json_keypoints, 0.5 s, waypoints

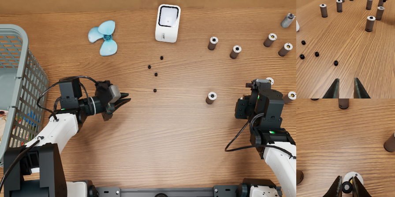R 310 -276 101, 72 -7 -69, -10 -100 0, 11. L 312 124 125, 34 -87 -37, -93 -37 2, 13. Camera 33 29 902, 33 3 -94, -1 -100 -4
{"right": {"points": [223.6, -267.7, 183.0, 311.7, -261.2, 100.4, 308.8, -291.7, 100.6]}, "left": {"points": [271.1, 228.4, 169.1, 296.5, 118.3, 125.3, 327.3, 130.6, 124.7]}}

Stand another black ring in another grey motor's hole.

{"right": {"points": [221.6, -272.2, 172.7, 312.6, -268.5, 93.7, 310.6, -291.4, 93.6]}, "left": {"points": [271.2, 228.4, 169.1, 296.7, 118.4, 125.3, 327.0, 130.5, 124.5]}}
